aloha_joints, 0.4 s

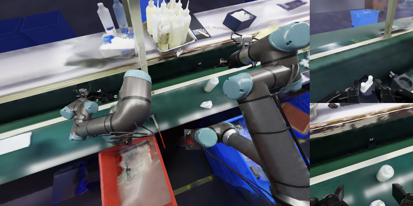R joints -72 -54 -111 -77 82 -165, 377 -359 424, 49 1 -87, 2 -100 1, 87. L joints 3 -59 -151 -72 36 -75, 341 506 160, 82 -8 -57, -10 -99 0, 33. Camera -67 4 873, 41 4 -91, 4 -100 -2
[0.054, -1.028, -2.641, -1.258, 0.622, -1.306, 0.38, -1.250, -0.940, -1.942, -1.342, 1.426, -2.879, 1.00]

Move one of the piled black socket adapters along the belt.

[-0.067, -1.147, -2.646, -1.095, 0.572, -1.385, 0.00, -1.250, -0.940, -1.942, -1.342, 1.426, -2.879, 1.00]
